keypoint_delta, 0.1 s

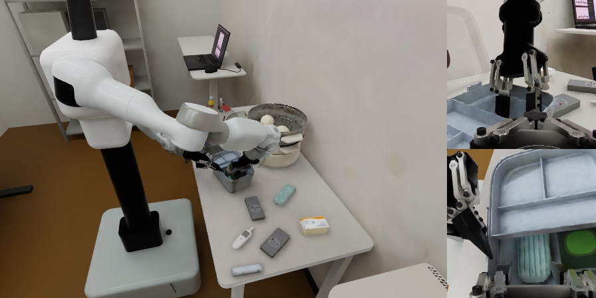R 31 766 826, -44 87 25, 84 29 46, 50. L -8 725 820, 86 20 -47, -48 0 -87, 0. Camera 822, 0 59 80, 100 0 0

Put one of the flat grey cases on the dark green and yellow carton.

R511475497492496487497504492 L500501501497502496502502504
